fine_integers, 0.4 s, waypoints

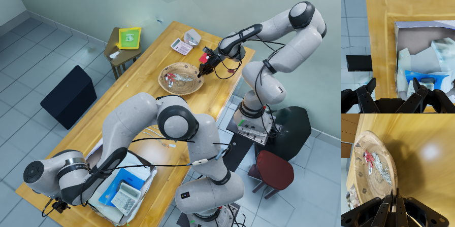R 386 -448 81, 40 51 -76, -47 -59 -65, 8. L 487 564 207, 0 -3 -100, 0 -100 3, 89. Camera 3 560 1229, 29 -47 -83, -86 -51 -1
38620,-44826,8064,-23187,8097,-2952,757,48710,56447,20692,31136,-18,6,8904

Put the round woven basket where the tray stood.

37531,-45378,4070,-23383,7646,-2786,15,48693,56426,20697,31137,-11,4,8901
